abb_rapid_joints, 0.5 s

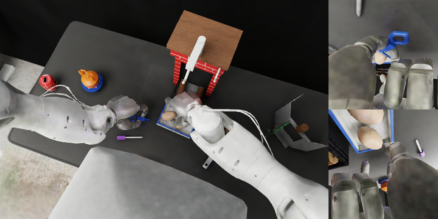R joints 71 -26 -4 78 -117 6 -8, 450 31 74, 1 19 -98, -89 -45 -10, 41, tips -49 -73 198, -47 -121 197, -22 -78 96, -3 -81 91, 17 -87 82. L joints 93 -36 -55 89 -79 -39 -16, 405 138 38, 2 -33 -94, 99 -9 5, 9, tips -37 93 189, -37 111 190, -17 82 97, 2 84 90, 22 86 82. Camera 197 -12 875, 30 9 -95, 28 -96 0
T_ROB_R: MoveAbsJ [70.5,-26.3,-4.2,77.8,-116.9,6.3,-7.6], vmax, fine, tool0;
T_ROB_R: g_MoveTo 41.5;
T_ROB_R: Set_thumb [-49.4,-72.8,197.6];
T_ROB_R: Set_index [-47.1,-121.2,197.0];
T_ROB_R: Set_middle [-22.4,-77.5,96.0];
T_ROB_R: Set_ring [-3.2,-81.5,91.0];
T_ROB_R: Set_little [16.6,-86.7,82.2];
T_ROB_L: MoveAbsJ [93.3,-36.3,-55.2,88.5,-79.1,-38.8,-16.5], vmax, fine, tool0;
T_ROB_L: g_MoveTo 9.2;
T_ROB_L: Set_thumb [-36.7,93.5,188.8];
T_ROB_L: Set_index [-37.5,110.6,190.2];
T_ROB_L: Set_middle [-16.6,81.8,97.2];
T_ROB_L: Set_ring [1.8,83.6,90.2];
T_ROB_L: Set_little [22.1,85.8,82.1];

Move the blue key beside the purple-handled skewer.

T_ROB_R: g_MoveTo 43.1;
T_ROB_R: Set_thumb [-49.3,-73.1,197.6];
T_ROB_R: Set_index [-46.9,-120.8,197.0];
T_ROB_R: Set_middle [-22.4,-77.6,95.9];
T_ROB_R: Set_little [16.5,-86.8,82.1];
T_ROB_L: MoveAbsJ [89.3,-34.6,-54.0,84.1,-78.0,-40.2,-14.9], vmax, fine, tool0;
T_ROB_L: g_MoveTo 0.0;
